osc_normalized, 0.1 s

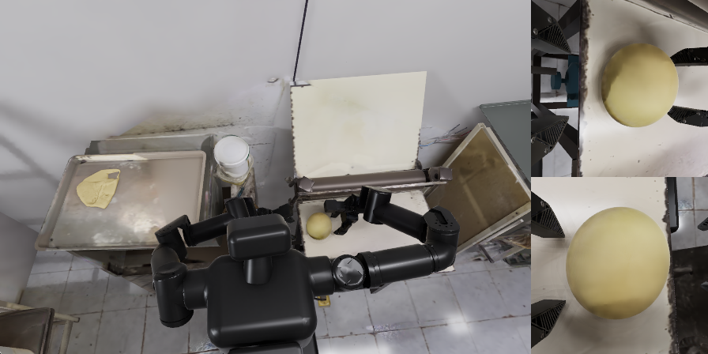R 319 -351 17, 3 25 -97, 100 -5 1, 71. L 313 -160 20, 1 -65 -76, -100 0 -1, 71. Camera -176 -20 1286, 53 -3 -85, -9 -100 -2

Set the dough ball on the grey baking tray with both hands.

[-0.004, 0.045, 0.004, 0.000, 0.000, 0.000, -0.36, 0.005, -0.014, -0.027, 0.000, 0.000, 0.000, -0.40]
